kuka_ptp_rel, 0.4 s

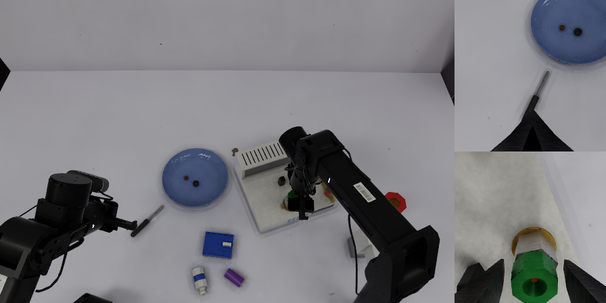R joints 24 101 89 -78 0 118, 296 -169 95, 0 1 -100, -100 7 0, 48. L joints -16 54 71 -72 -1 -1, 209 248 221, 56 -14 -82, -25 -97 0, 2. Camera -45 -5 877, 52 2 -85, 2 -100 -1

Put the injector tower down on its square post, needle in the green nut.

R: PTP_REL {A1 -5.10, A2 -4.19, A3 6.43, A4 -7.83, A5 -1.97, A6 -12.56}
R: GRIP(65.6)
L: GRIP(1.4)
